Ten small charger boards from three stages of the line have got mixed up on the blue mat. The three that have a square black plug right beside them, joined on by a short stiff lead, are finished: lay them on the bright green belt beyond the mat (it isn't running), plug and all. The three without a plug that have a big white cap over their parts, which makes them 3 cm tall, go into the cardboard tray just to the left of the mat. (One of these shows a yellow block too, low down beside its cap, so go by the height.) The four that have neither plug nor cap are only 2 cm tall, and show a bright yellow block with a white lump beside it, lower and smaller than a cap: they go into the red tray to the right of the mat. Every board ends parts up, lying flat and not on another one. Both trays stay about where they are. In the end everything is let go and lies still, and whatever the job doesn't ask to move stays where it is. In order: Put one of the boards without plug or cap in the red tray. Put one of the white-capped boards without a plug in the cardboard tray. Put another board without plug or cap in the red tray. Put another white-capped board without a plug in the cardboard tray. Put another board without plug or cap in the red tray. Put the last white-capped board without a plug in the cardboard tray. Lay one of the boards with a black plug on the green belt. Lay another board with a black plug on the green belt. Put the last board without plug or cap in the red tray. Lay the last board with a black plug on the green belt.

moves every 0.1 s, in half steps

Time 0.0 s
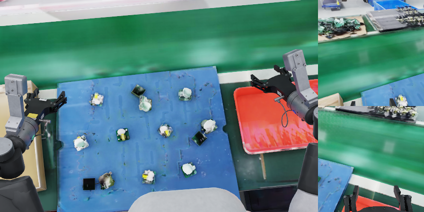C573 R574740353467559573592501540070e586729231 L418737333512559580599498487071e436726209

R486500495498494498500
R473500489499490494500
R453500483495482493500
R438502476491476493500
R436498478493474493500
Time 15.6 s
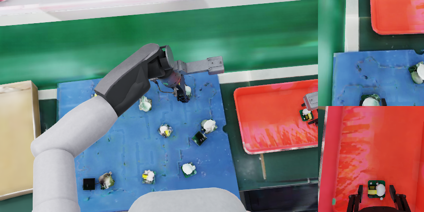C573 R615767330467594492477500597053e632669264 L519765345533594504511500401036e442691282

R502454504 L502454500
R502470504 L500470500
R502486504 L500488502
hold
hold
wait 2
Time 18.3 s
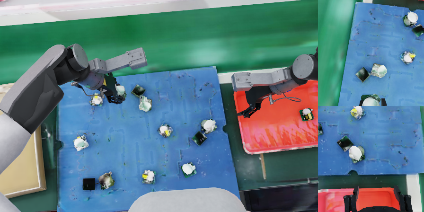C573 R555753334452587496491500600070e627671272 L466747337533594509528499404036e403677261

R426502501499502506500 L433500489502494500490
R424500501499500506500 L435500490500494500490
R424500501499502506500 L435502488500494500490
R423500503499502506500 L435500490500494500490
R424500501499502506500 L435502488500494500490
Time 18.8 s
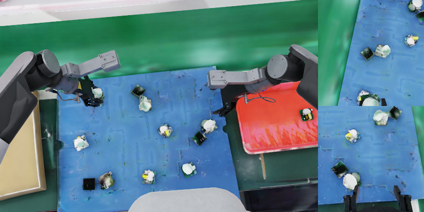C573 R537753335447585497494500600070e622675278 L450747334532594511532500405036e396674253

R423500503499502506500 L435502490500492500490
R426500501499502506500 L433502489498492500490
R426502501499502506500 L433500489498494500490
R426502501499502506500 L431500489500494500490
R424502501499502506500 L431500489500492500490
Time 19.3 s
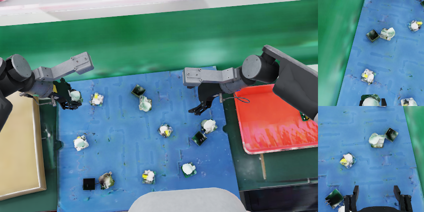C573 R519753336443582498497500600070e614679284 L433747332532594513537500407036e392672245

R423500503501504506500e462534518 L431502489500492500490
R426500501500504504500e460536518 L433502489500494500490
R424502499499502506500 L433502487500494502490e490482479
R424502501499502506500 L433502489500492502490e492482481
R424502501499504506500 L431500491500492502490
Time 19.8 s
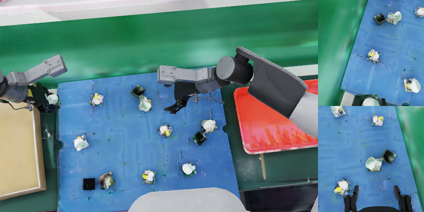C573 R501753337440580501501499600070e604686289 L417747329531594514542500409036e390669240

R424500501499504506500 L431500491500492500490
R424500501499502506500 L431500489500494500490
R426500501499502506500 L431502489500494500490
R426500501499504506500 L431502489500494500490
R424500501499504506500e445532507 L431502487498492500490
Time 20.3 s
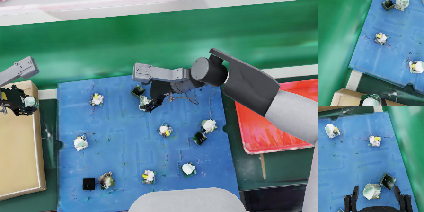C573 R483753338436577503504499600070e592691293 L400747327531594516546500411036e389667237

R424500499499502506500e443532504 L433504487498492502490
R424500499499502506500 L433506489500492502490
R426502501499504506500 L435512490500494500490
R430502501501504506500 L441518488498494500490
R452504497 L463516492
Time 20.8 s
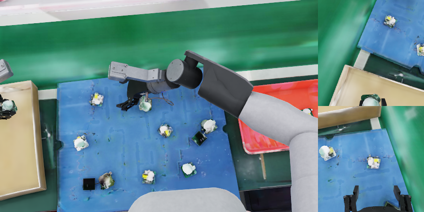C573 R466753338433574505507499600070e580696294 L385749325529594517551500414036e389668237

R462504496 L476520496
R466506503500502502500 L480524496500498500490
R464506500 L480524494e501496508
R470506499500502502500 L484520496e501494510
R476504498 L484514498
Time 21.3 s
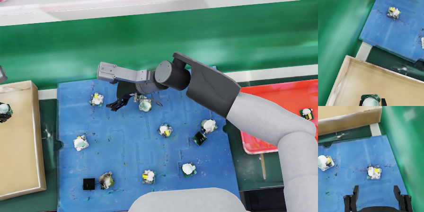C573 R459754339432573506509500600070e573697295 L380754323529594517552500414036e389668239

R486502499 L492508501
R488504499 L498508502
R488506501500500502500 L498512500
R486508499 L498514500
R486510499 L498516500
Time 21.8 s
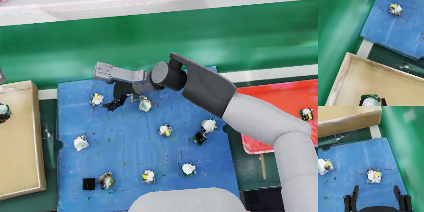C573 R456755339431572506509500600070e571698294 L379756323529594517552500414036e390669240

R486510499 L498516500500498500490
R490508497e491512493 L498512498
R494504497e497510494 L500506498
R494502495
R496502498
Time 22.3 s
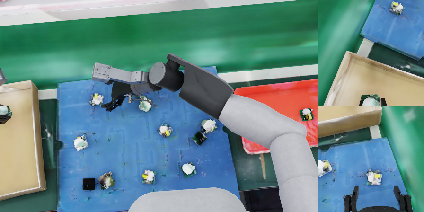C573 R455757339431572506509500600070e568699294 L379757323529594518553500415036e390669240

R496500496
R496500496
R496500498
hold
hold
R496500498
R498500498
R498500498
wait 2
R482508500502498502500 L500512500
R466518503 L500522500
R460528500500496500500 L500528500
R462532500500494500500 L498528500
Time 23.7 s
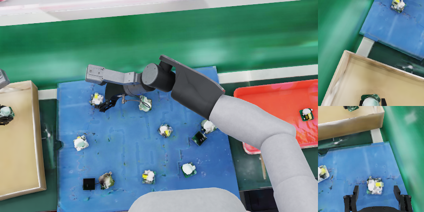C573 R448760339430571505507499600070e562699293 L379761323529594518553500415036e391671242

R470534501 L498534500
R480538500 L498538500
R490530499 L498532498
R498524498 L498522498
R500512498500500498460 L498510500500500500518
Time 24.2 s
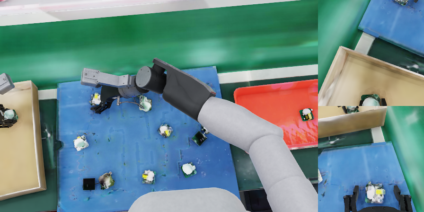C573 R445767340430571505506499600064e555700292 L379768323529594518553500415037e392674244

R500506498498500498460 L498504500500500500518
R500502498500500498460 L498500500500500500516
R500502500500500500461
R500502500500500500465
R502502500500500500465
